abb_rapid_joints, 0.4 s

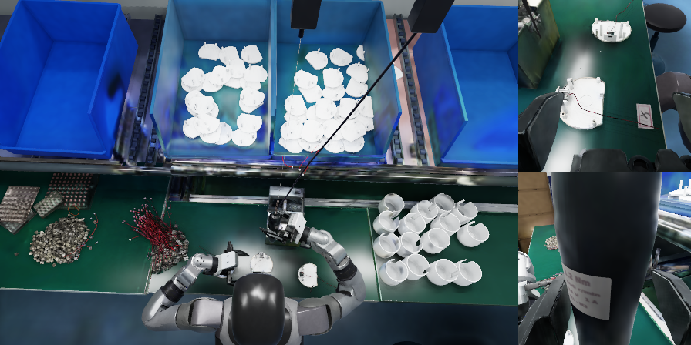R joints -37 -48 1 -30 72 41 24, 269 -12 269, 34 94 -1, 94 -34 -1, 57. L joints -3 60 -7 -41 -36 29 -53, 163 45 100, 4 -88 -47, -100 -5 1, 81. Camera -92 9 1172, 51 1 -86, 4 -100 1
T_ROB_R: MoveAbsJ [-36.8,-48.3,1.4,-30.3,72.1,40.6,23.7], vmax, fine, tool0;
T_ROB_R: g_MoveTo 57.1;
T_ROB_L: MoveAbsJ [-3.2,60.2,-7.4,-41.3,-35.9,28.6,-53.1], vmax, fine, tool0;
T_ROB_L: g_MoveTo 80.7;

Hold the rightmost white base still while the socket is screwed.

T_ROB_R: MoveAbsJ [-30.8,-51.5,-6.1,-29.4,72.0,40.3,32.9], vmax, fine, tool0;
T_ROB_R: g_MoveTo 81.4;
T_ROB_L: g_MoveTo 81.2;
